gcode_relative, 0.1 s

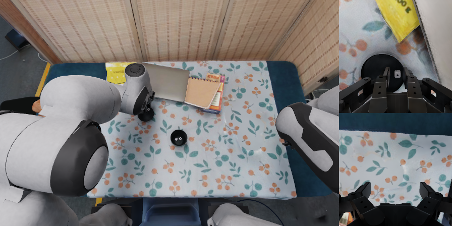R 335 -436 202, 0 1 -100, -100 -5 0, 85. L 513 115 31, -1 0 -100, 83 -56 -1, 24. Camera 144 -13 896, 36 1 -93, 0 -100 -2

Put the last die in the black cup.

T1 G91 G1 X0.0 Y0.0 Z0.0 A0.0 B0.0 C0.0 S85.0
T2 G91 G1 X0.1 Y0.0 Z-0.7 A0.0 B-0.2 C0.0 S0.3
